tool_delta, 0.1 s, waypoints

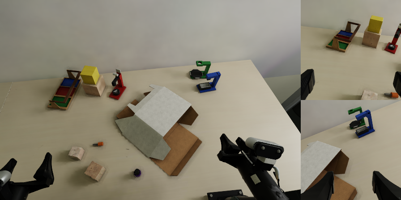R 255 514 203, -7 41 91, 95 31 -7, 52. L -356 521 142, -12 27 96, 99 -8 14, 100. Camera 723, 0 82 57, 100 0 0

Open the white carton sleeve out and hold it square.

R504494512493478537484
